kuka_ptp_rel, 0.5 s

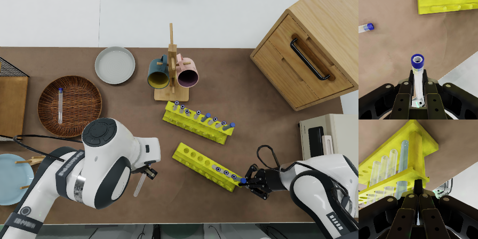R joints 1 -16 0 -150 42 111 50, 342 -224 104, -22 62 -75, -94 -33 1, 0. L joints -4 -3 -23 -120 -17 103 18, 404 136 173, -30 -13 -95, -55 -79 28, 15. Camera 464 36 897, 16 -3 -99, -1 -100 2

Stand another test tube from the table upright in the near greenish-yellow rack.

R: GRIP(0.0)
L: PTP_REL {A1 -2.06, A2 -1.39, A3 -0.84, A4 0.89, A5 -7.75, A6 4.89, A7 12.35}
L: GRIP(0.1)
